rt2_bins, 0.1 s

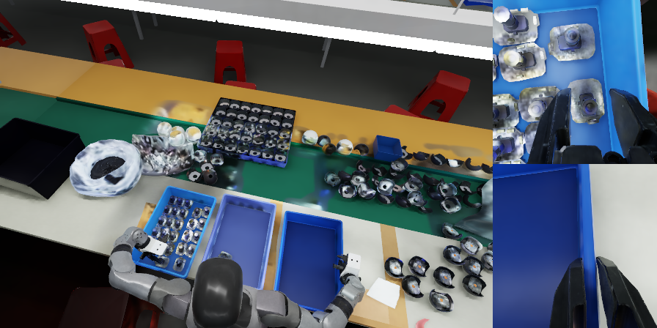R 214 -457 69, 76 -9 -65, -17 -98 -6, 11. L 190 277 78, -17 -41 -89, -94 35 2, 29. Camera -130 -46 1120, 62 0 -79, 5 -100 3

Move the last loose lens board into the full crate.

0 127 128 132 131 128 128 255 128 124 130 127 129 128 161
